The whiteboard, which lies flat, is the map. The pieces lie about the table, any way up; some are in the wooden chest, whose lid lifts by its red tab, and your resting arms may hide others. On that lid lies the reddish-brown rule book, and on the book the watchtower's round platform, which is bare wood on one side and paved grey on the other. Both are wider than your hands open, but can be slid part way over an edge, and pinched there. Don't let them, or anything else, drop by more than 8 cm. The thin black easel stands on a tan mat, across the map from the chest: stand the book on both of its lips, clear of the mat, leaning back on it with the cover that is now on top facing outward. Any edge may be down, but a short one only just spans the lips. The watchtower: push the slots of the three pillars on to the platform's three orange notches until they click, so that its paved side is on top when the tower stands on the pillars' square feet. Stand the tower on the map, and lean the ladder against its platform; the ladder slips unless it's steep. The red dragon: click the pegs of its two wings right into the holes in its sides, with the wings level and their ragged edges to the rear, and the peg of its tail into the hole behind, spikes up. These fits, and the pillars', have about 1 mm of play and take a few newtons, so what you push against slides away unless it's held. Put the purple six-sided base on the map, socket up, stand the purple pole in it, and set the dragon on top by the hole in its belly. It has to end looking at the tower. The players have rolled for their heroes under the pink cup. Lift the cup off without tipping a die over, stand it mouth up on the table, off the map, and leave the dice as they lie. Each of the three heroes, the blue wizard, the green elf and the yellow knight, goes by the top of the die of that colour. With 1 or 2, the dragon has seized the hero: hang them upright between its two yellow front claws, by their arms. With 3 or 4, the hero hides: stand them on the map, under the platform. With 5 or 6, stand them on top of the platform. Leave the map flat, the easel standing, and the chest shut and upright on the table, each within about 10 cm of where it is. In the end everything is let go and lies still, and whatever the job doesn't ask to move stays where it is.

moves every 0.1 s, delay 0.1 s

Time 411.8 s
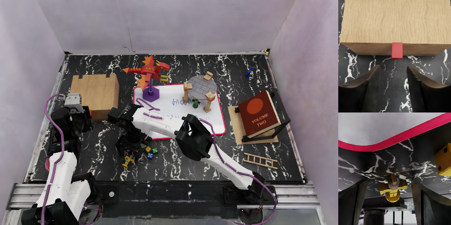C559 R462728331491598480590499456067 L417698364492546588600501509042

R497497499 L505507487494503499500
R498496498 L504509490494503499500
R499497499 L504509492495503499500
R499497499 L504508493495502500500
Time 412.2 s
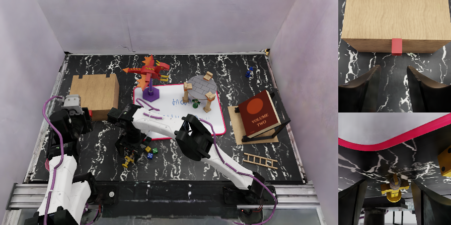C559 R462728331490597480590500457067 L417697362492546588600500509042

R500497500 L504507494496502500500
R501497501 L504507494496502500500
R501497501 L503506495496502500500
R501497501 L503504497497502500500
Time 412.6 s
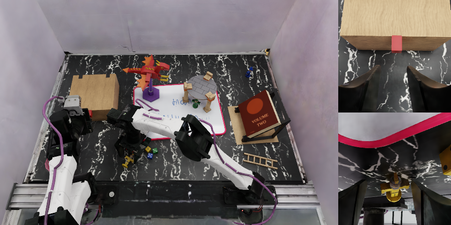C559 R461728330490597480590500457067 L418699361492548587600500509042

R501497501 L503502498
R500497501
R500498501 L501498501
R500498501 L500497502
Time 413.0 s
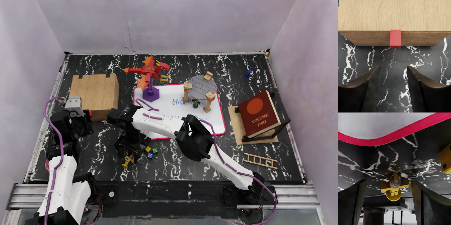C559 R461728330490597480590501457067 L418700360493550586600500508042

L500498502
hold
hold
hold
R500499501500500500460
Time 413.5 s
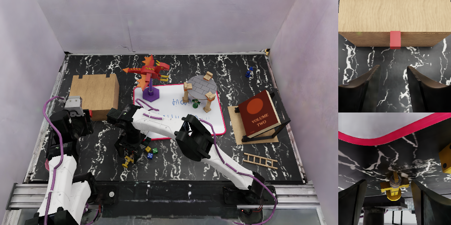C559 R461728330490597480590501457067 L418699360493550586600500507042

R500499500500500500460
R500499500500500500460
R500499500500500500460
R500499501500500500460
